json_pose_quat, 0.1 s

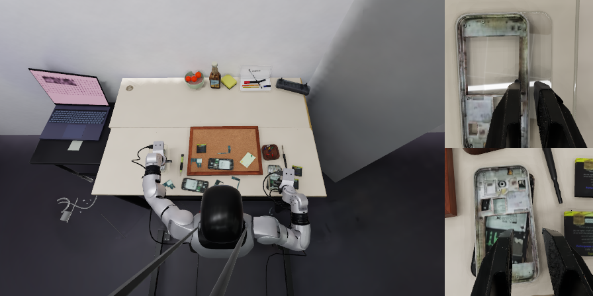R 238 -286 53, 63 -8 -77, -13 -99 0, 25. L 359 324 29, 41 7 -91, 10 -99 -3, 11. Camera -46 -2 1002, 44 1 -90, 1 -100 -1
{"right": {"position": [0.238, -0.286, 0.053], "rotation": [0.021, 0.938, -0.061, 0.339], "gripper": 0.025}, "left": {"position": [0.359, 0.324, 0.029], "rotation": [0.025, -0.976, -0.047, -0.213], "gripper": 0.011}}

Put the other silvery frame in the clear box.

{"right": {"rotation": [0.021, 0.938, -0.062, 0.339], "gripper": 0.027}, "left": {"position": [0.360, 0.324, 0.059], "rotation": [0.022, -0.975, -0.048, -0.217]}}
